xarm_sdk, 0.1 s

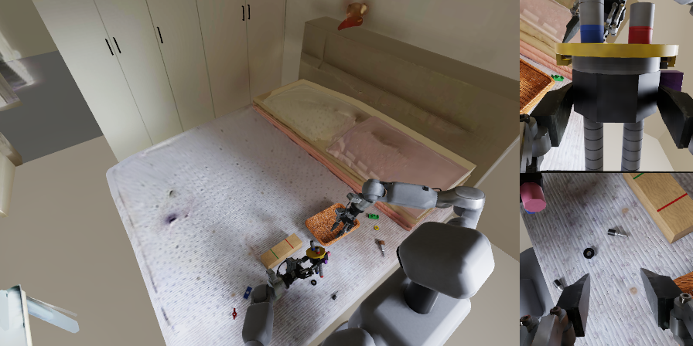R 410 -211 283, 5 56 -83, 92 -36 -18, 47. L 364 -31 300, -3 -100 7, -85 6 52, 64. Camera 41 520 1495, 56 -40 -73, -58 -81 0
right.set_servo_cartesian([410.1, -211.0, 282.8, -167.6, -32.2, 62.1])
right.set_gripper_position(451)
left.set_servo_cartesian([363.8, -30.7, 299.6, 82.3, -58.4, 4.8])
left.set_gripper_position(617)

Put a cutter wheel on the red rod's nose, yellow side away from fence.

right.set_servo_cartesian([411.3, -242.6, 266.6, -170.2, -28.3, 65.4])
right.set_gripper_position(462)
left.set_servo_cartesian([369.6, -43.6, 283.7, 85.0, -63.5, 4.4])
left.set_gripper_position(429)
